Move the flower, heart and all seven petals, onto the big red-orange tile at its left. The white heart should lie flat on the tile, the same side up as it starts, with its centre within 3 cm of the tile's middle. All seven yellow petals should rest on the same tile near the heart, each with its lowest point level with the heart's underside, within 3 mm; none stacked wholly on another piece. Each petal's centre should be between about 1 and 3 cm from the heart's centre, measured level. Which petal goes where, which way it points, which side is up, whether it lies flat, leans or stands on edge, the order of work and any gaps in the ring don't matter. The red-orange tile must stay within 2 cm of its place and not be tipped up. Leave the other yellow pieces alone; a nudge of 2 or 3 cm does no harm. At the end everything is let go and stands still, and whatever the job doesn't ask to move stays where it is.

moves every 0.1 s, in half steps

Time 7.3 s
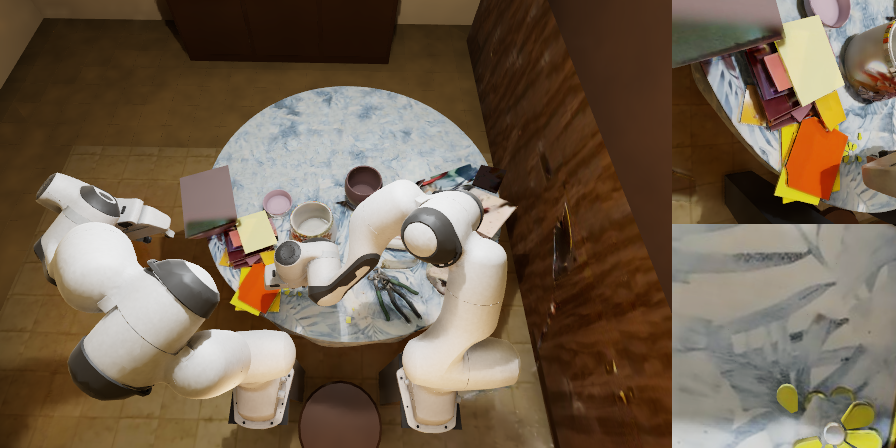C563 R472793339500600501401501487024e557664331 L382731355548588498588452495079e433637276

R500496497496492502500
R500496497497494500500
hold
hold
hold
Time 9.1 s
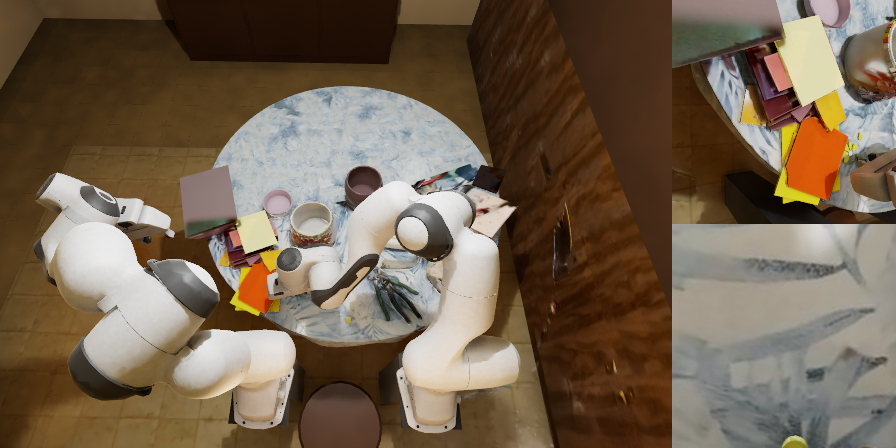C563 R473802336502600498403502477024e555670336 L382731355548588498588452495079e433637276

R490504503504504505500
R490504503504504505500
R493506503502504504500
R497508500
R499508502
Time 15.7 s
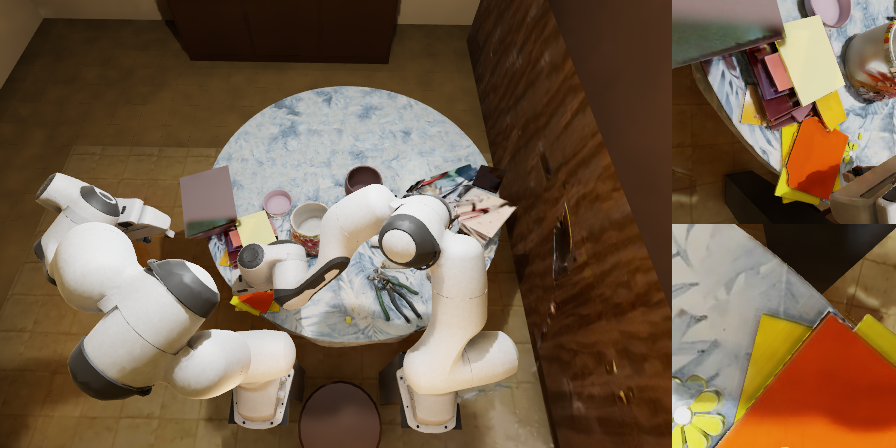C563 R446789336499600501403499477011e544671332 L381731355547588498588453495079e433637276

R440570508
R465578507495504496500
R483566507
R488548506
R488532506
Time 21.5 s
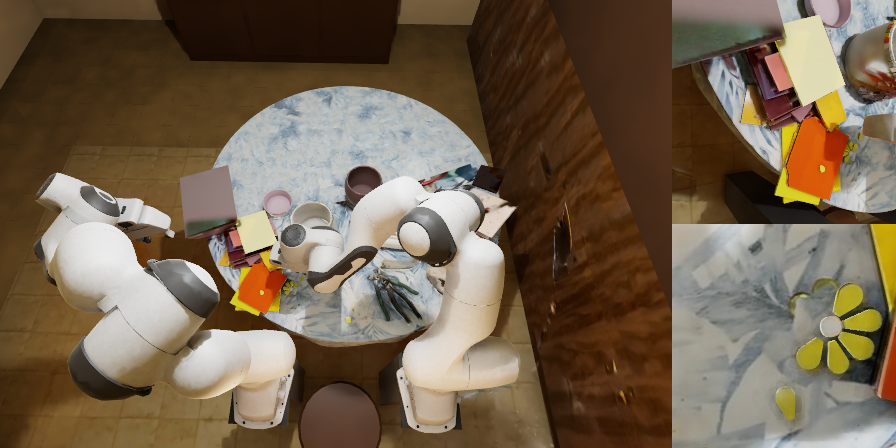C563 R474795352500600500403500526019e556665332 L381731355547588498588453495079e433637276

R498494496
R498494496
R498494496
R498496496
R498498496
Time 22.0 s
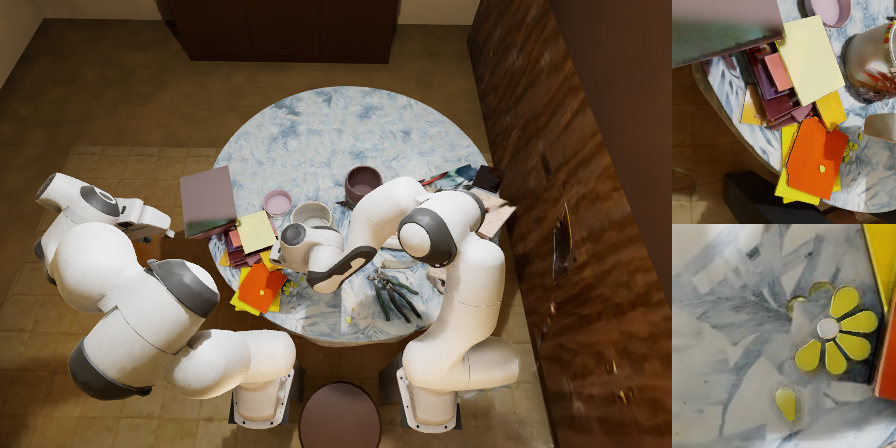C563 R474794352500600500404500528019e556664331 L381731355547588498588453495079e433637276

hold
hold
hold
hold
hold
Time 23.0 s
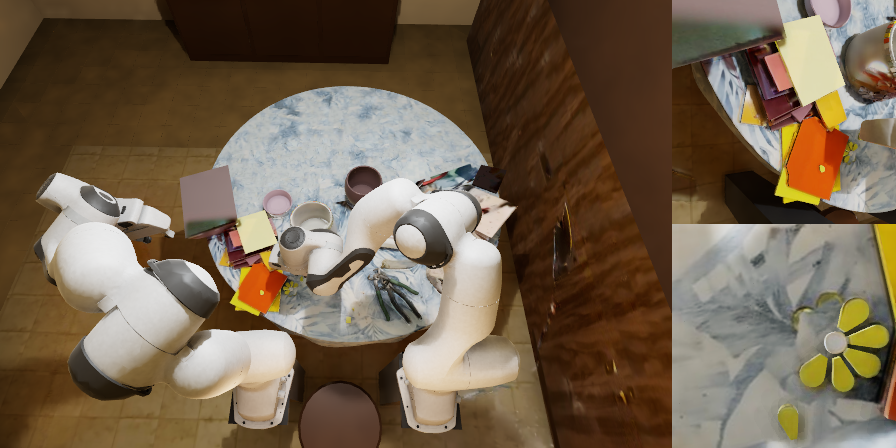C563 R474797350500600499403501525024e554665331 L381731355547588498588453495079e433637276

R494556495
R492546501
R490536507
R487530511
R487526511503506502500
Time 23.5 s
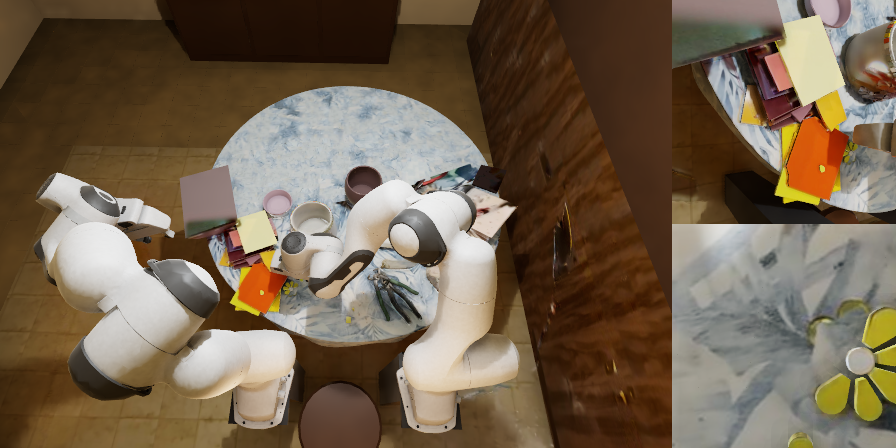C563 R475801348501600499403501523024e552667332 L381731355547588498588453495079e433637276

R487524511503506502500
R489524509
R489522509
R489522509
R489524509
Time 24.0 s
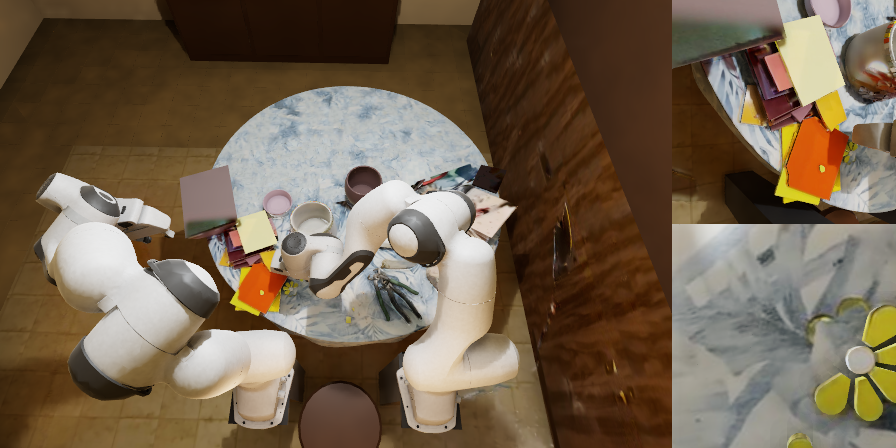C563 R474802349501600499403501524024e552668333 L381731355547588498588453495079e433637276

R489524509
R488522506
R492518504
R493510503
hold
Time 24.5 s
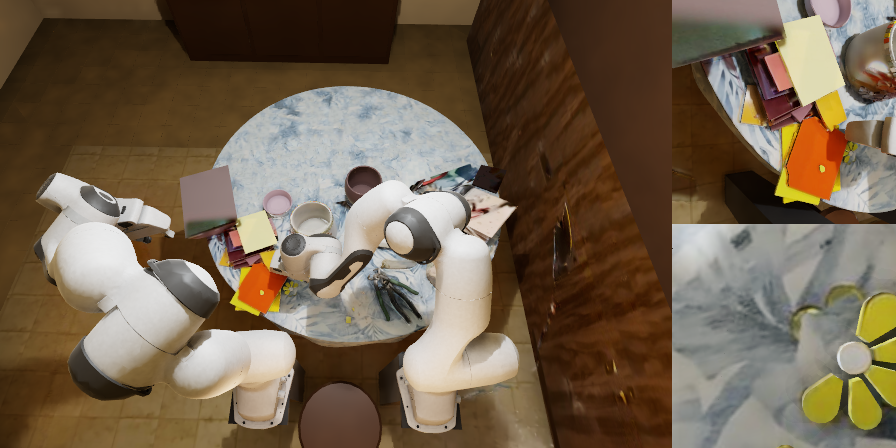C563 R473805349500600500403500526024e551671335 L381731355547588498588453495079e433637276

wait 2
R503496500
R504496498
R504496498
R504496498
R504496498
R504496498
R504496498
R504496498
R504496498
R504496498
R504496498
R504496498
R503496500
R503496500
hold
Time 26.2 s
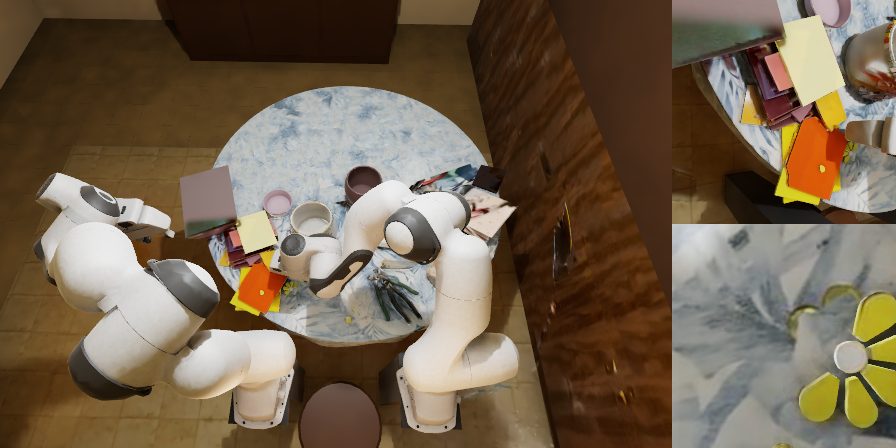C563 R473805349500600500403500526024e551671335 L381731355547588498588453495079e433637276

R502498501500500500484
R500500500500500500484
hold
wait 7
R502490497
R505478496
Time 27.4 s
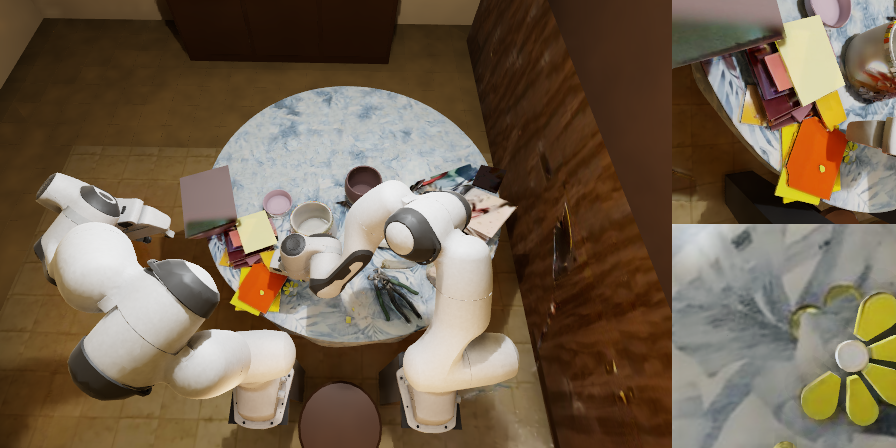C563 R473804349500600500403500526009e551670334 L381731355547588498588453495079e433637276

R496458492
R487440491
R446434479
R415434468
R380454458498496496500
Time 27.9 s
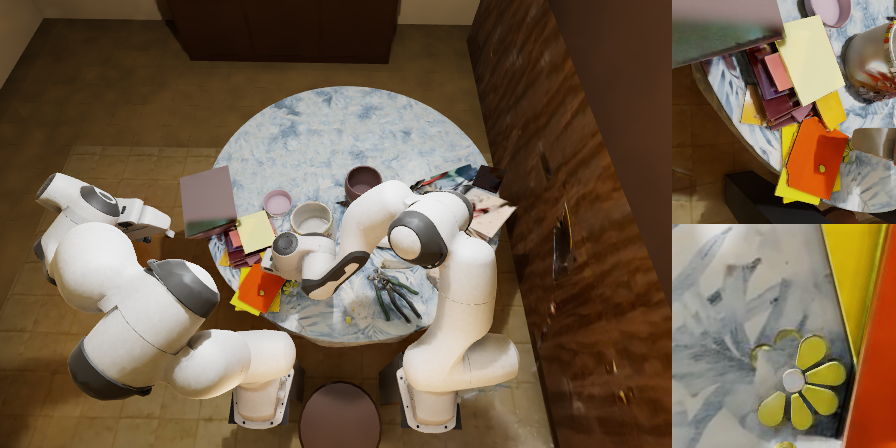C563 R465795346498600500404498526009e550667331 L381731355547588498588453495079e433637276

R357474456499496494500
R368502464
R385528471
R428550487494504498500
R460566504492506497500
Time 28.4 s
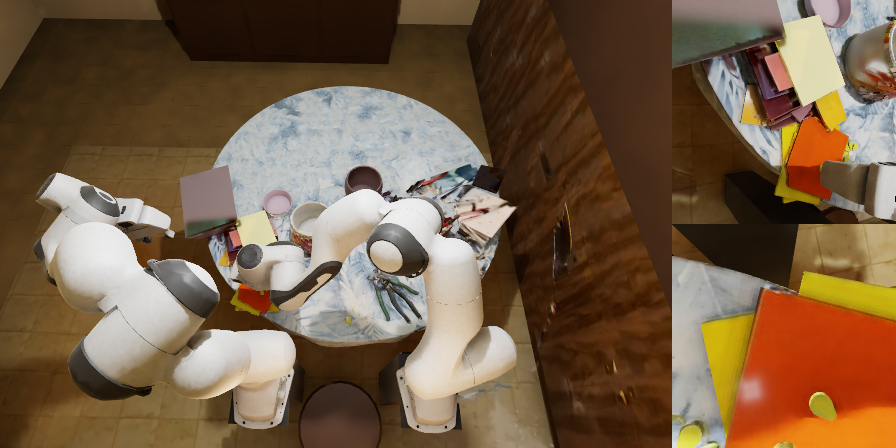C563 R446793337499600502403498523009e538670328 L381731355547588498588453495079e433637276

R483558513492506497500
R488542516494504498500
R486526512
R483516510
R484512508
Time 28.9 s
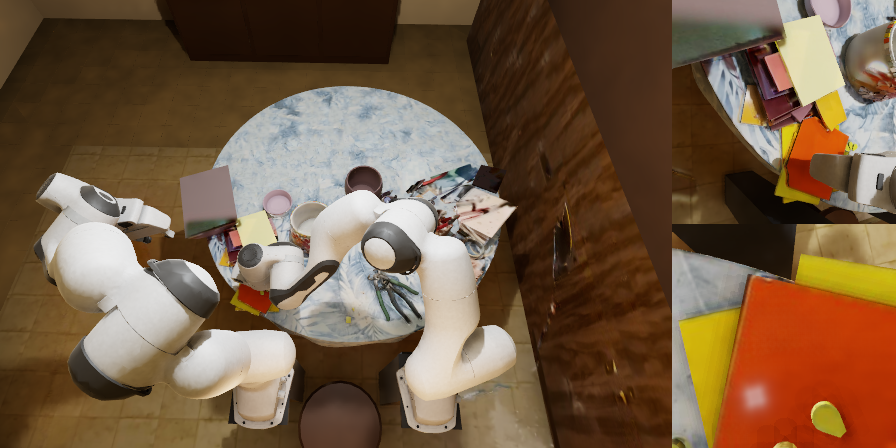C563 R446798339500600500403500526009e537674331 L381731355547588498588453495079e433637276

R485512507
R488514503
R492516504
R496516502
R500512503
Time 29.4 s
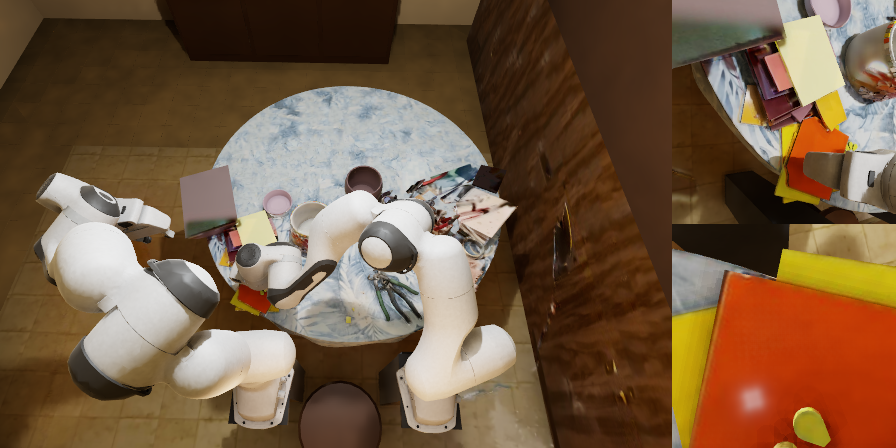C563 R444800339499600499403500526009e536676332 L381731355547588498588453495079e433637276

R500506503
hold
R502498501
R503496502
R503496502
R503496502
R503496502
R503496502
R503496500
R503496500
R503496500
R503496500
R503496500
R503496500
R503496500
hold
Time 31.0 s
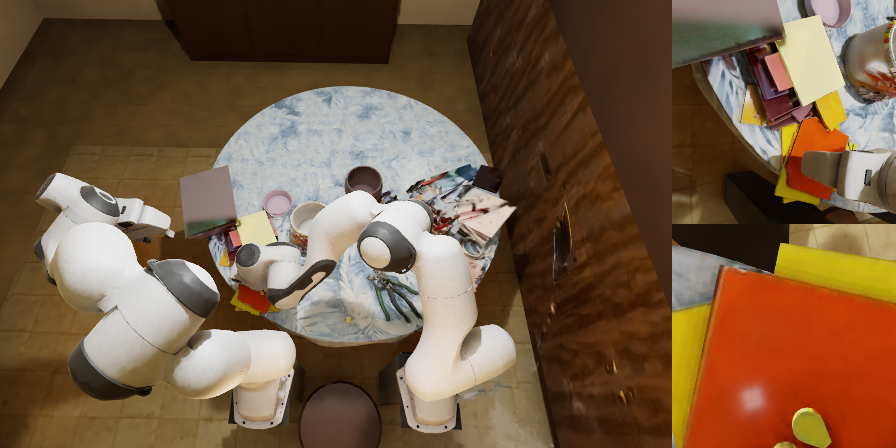C563 R443801339500600499403500525009e535677332 L381731355547588498588453495079e433637276

hold
hold
R504502498
R504502498
R504500498
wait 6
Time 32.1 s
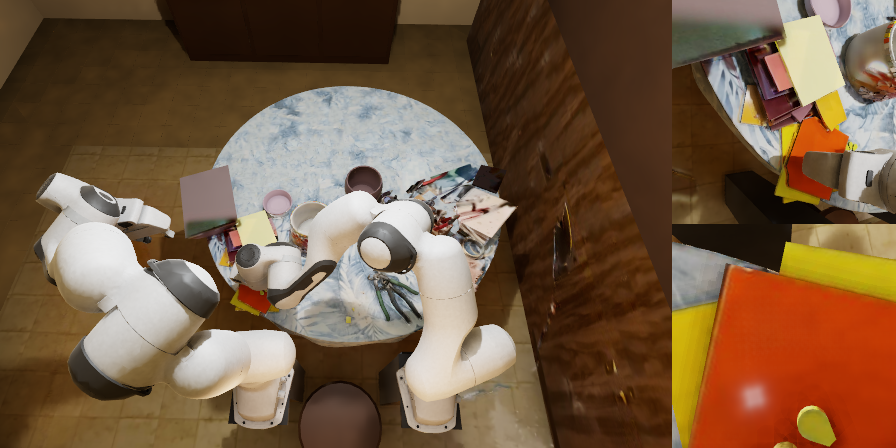C563 R444800339500600500403500525009e535677332 L381731355547588498588453495079e433637276

R500500500500500500509
R500502500500500500509
R500502500500500500507
hold
hold
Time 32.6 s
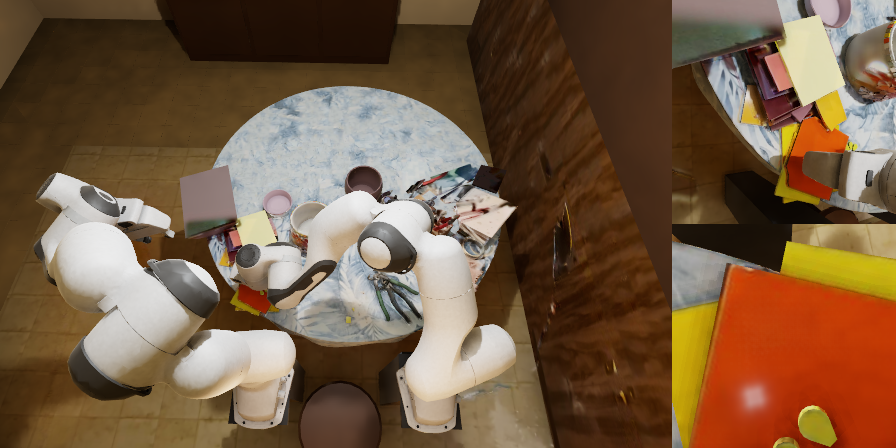C563 R444800339500600500403500525018e535676332 L381731355547588498588453495079e433637276

hold
R501490498
R502480497
R516466499500514500500
R527456500500528500500
R550452502499554502500
R571452504499574502500
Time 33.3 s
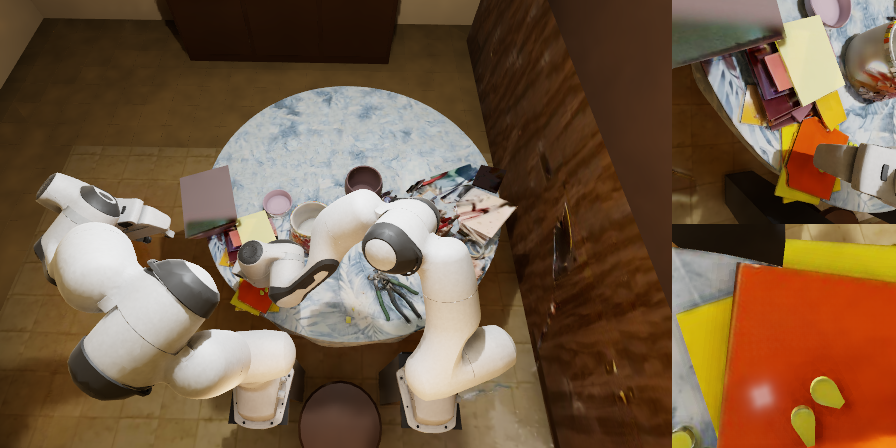C563 R448796341501600500408501538018e538671329 L381731355547588498588453495079e433637276

R589460503499594502500
R604468503500606503500
R605480502502606501500
R602486502502604501500
R583494498502586501500
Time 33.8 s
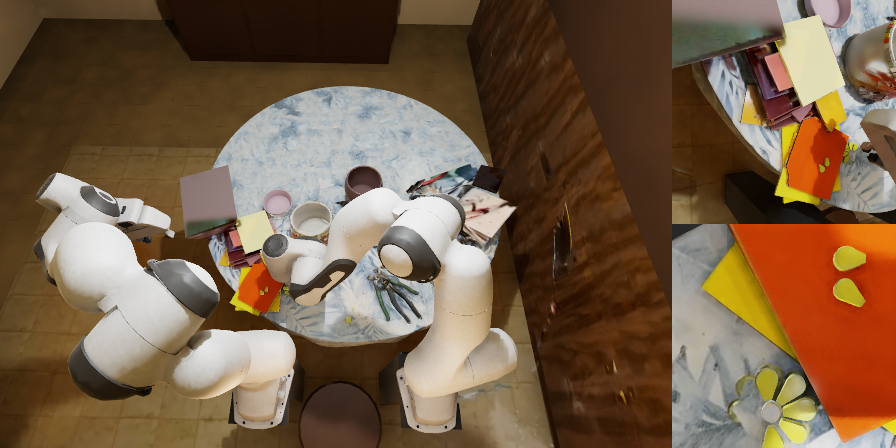C563 R465792343501600500446501584018e545661323 L381731355547588498588453495079e433637276

R562500496502572501500
R535500493500546503500
R514500491500528503500
R501498491500516503500
R494496491500510503500
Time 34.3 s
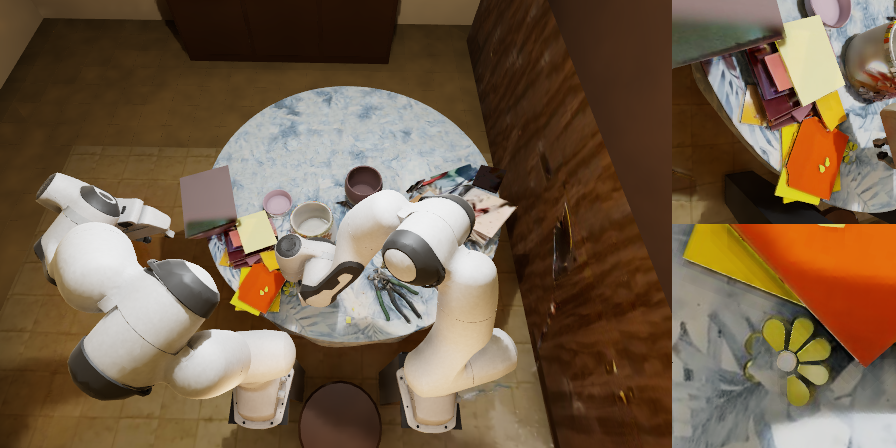C563 R472793343501600500466500594018e547657320 L381731355547588498588453495079e433637276

R493496493500508503500
R493498493500506503500
R495498494
R496500495
hold
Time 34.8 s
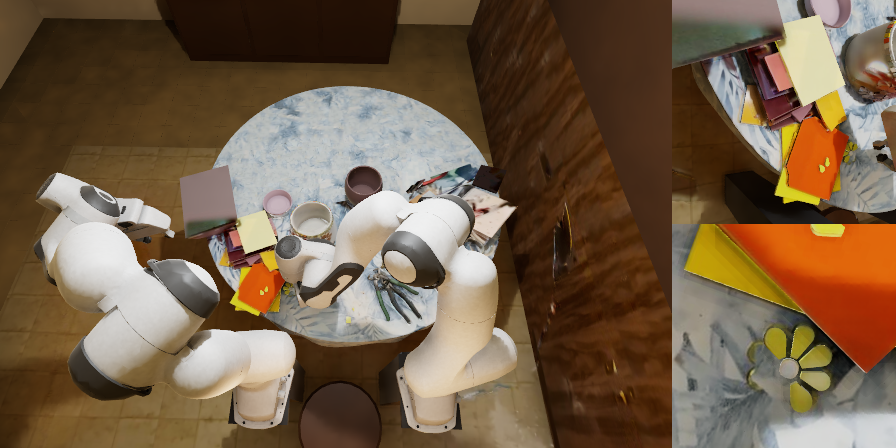C563 R471792342500600500469500595018e546657320 L381731355547588498588453495079e433637276

hold
hold
hold
R497512508500496500506
R493524513500490500506
R491538516499486502505
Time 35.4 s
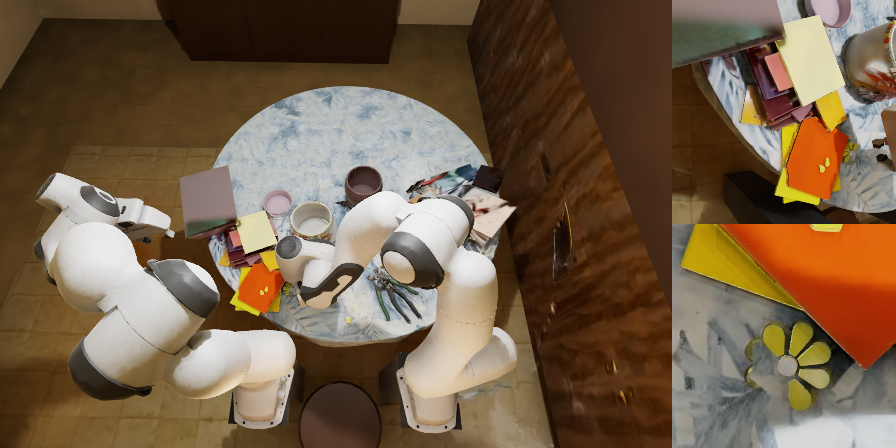C563 R472793343500600501469499595022e546658320 L381731355547588498588453495079e433637276

R487550518497482500500
R486560517497484500500
R484566516497486500500
R483560513496488502500
R482552512498492503500
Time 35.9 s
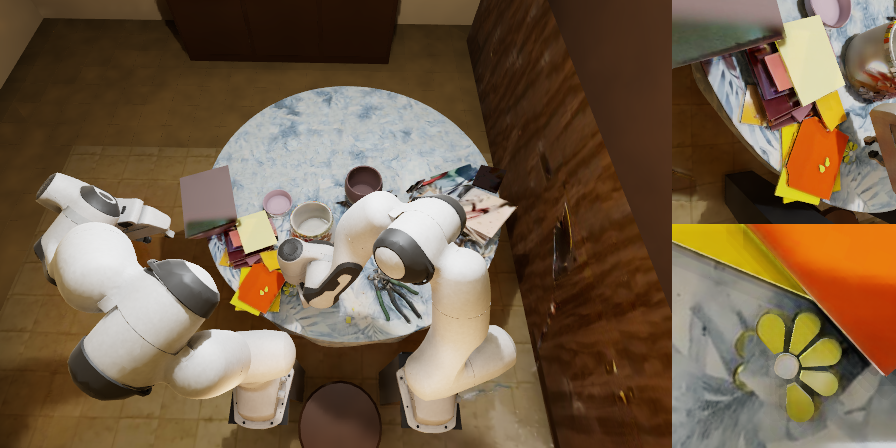C563 R473800344501600500464500593022e543661323 L381731355547588498588453495079e433637276

R482538512499492502500
R482528512499494502500
R483522510
R483518510
R486518509
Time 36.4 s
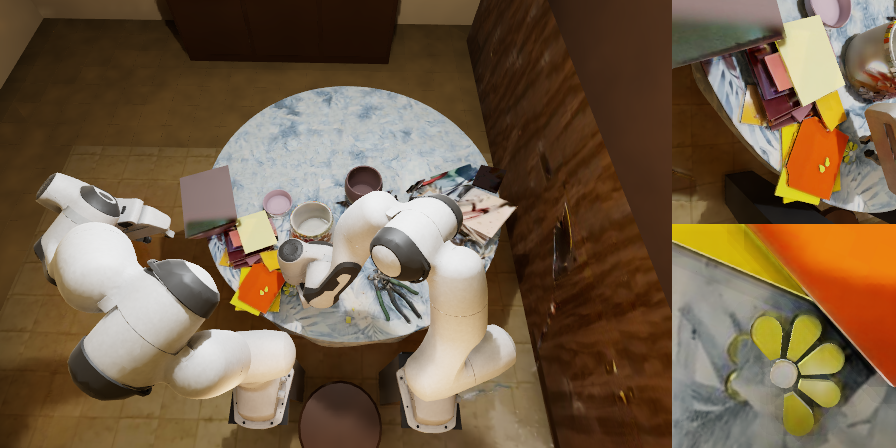C563 R472802344500600500464500593022e542663324 L381731355547588498588453495079e433637276

R486518509
R488520506
R492518504
R498512503
R500506503
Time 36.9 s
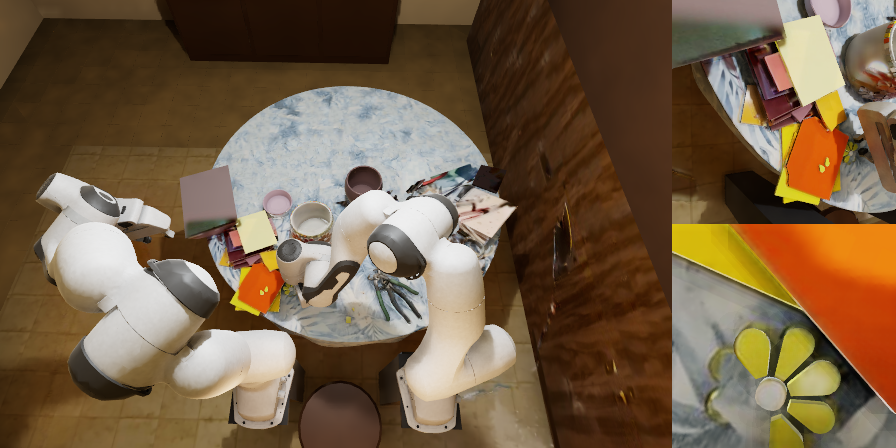C563 R470805345500600499462500592022e541666327 L381731355547588498588453495079e433637276

hold
R502498501
hold
hold
R501498498
R498498499
hold
R497498498
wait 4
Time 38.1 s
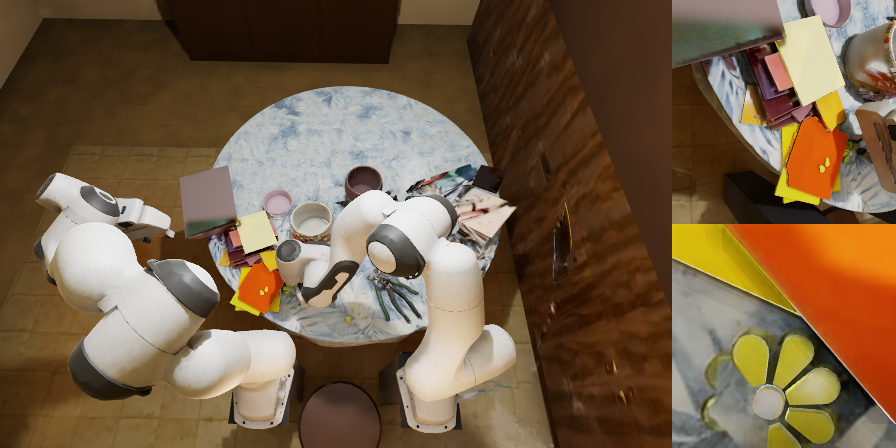C563 R470805345499600499461500592022e541667327 L381731355547588498588453495079e433637276

R500500500501500498487
R500500500501500498487
hold
hold
hold
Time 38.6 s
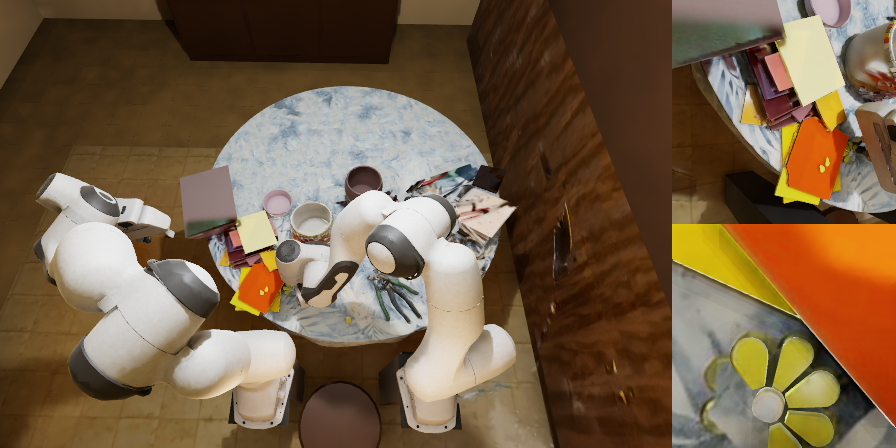C563 R469805344499600500461500592012e541667327 L381731355547588498588453495079e433637276

hold
hold
hold
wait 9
R507488497
R509476494
